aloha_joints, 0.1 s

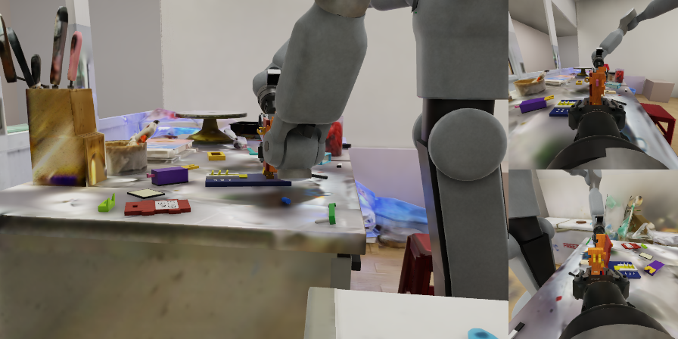R joints -158 -45 75 78 66 34 -54, 403 -111 90, -20 86 -48, 97 23 1, 37. L joints 172 39 -71 -92 -66 -47 14, 394 31 77, 23 -95 -19, -97 -24 0, 36. Camera 256 1110 236, 17 -97 -18, -99 -17 0
[2.994, 0.678, -1.240, -1.600, -1.145, -0.812, 0.249, 0.35, -2.756, -0.782, 1.301, 1.357, 1.153, 0.586, -0.944, 0.36]

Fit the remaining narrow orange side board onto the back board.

[2.994, 0.685, -1.240, -1.599, -1.146, -0.813, 0.248, 0.00, -2.756, -0.782, 1.301, 1.357, 1.153, 0.586, -0.944, 0.00]
